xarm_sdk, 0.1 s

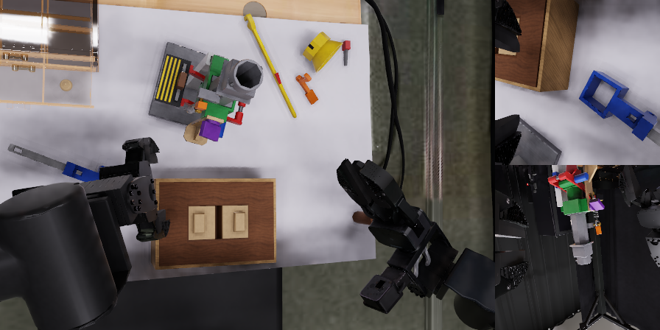R 311 -163 264, 68 71 19, -7 -20 98, 16. L 286 111 130, 6 -40 -91, 99 15 0, 74. Camera 292 202 876, 4 -30 -95, -1 -95 30
right.set_servo_cartesian([310.7, -162.9, 264.0, 78.9, -5.0, 137.0])
right.set_gripper_position(162)
left.set_servo_cartesian([286.2, 111.3, 129.7, 179.8, 24.2, 98.4])
left.set_gripper_position(766)

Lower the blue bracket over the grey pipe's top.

right.set_servo_cartesian([310.7, -162.9, 264.0, 79.0, -5.0, 136.9])
left.set_servo_cartesian([283.3, 120.0, 123.3, 178.1, 17.3, 90.8])
left.set_gripper_position(762)
